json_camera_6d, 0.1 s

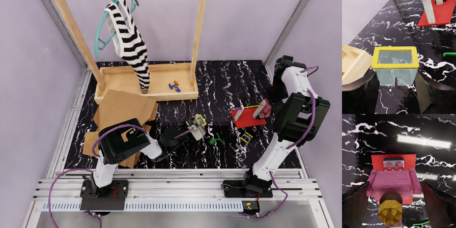R 477 -47 880, 37 45 81, 15 83 -53, 81. L 126 37 853, 79 -53 32, 55 84 3, 54. Camera 853, -2 -51 -86
{"right": {"position": [0.477, -0.047, 0.880], "rotation": [0.916, -0.324, -0.237, 0.155, 0.831, -0.535], "gripper": 0.081}, "left": {"position": [0.126, 0.037, 0.853], "rotation": [0.285, -0.149, -0.947, 0.545, 0.838, 0.032], "gripper": 0.054}}

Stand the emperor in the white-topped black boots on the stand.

{"right": {"position": [0.478, -0.046, 0.880], "rotation": [0.917, -0.325, -0.233, 0.161, 0.833, -0.530], "gripper": 0.065}, "left": {"position": [0.126, 0.037, 0.853], "rotation": [0.285, -0.149, -0.947, 0.546, 0.837, 0.032], "gripper": 0.014}}
